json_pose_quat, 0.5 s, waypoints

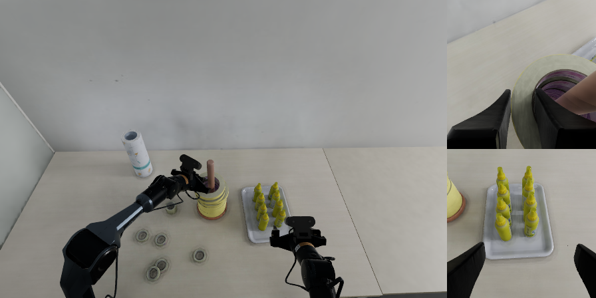R 217 -303 204, 76 -5 -65, -4 -100 3, 99. L 444 3 180, 61 -41 -68, -56 -83 0, 25. Camera -92 -54 963, 66 -4 -75, -4 -100 2
{"right": {"position": [0.217, -0.303, 0.204], "rotation": [0.021, 0.908, -0.010, 0.418], "gripper": 0.099}, "left": {"position": [0.444, 0.003, 0.180], "rotation": [0.115, 0.878, -0.268, 0.381], "gripper": 0.025}}

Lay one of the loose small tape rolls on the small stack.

{"right": {"position": [0.218, -0.304, 0.204], "rotation": [0.022, 0.909, -0.010, 0.417], "gripper": 0.100}, "left": {"position": [0.443, 0.002, 0.171], "rotation": [0.113, 0.880, -0.272, 0.372], "gripper": 0.040}}
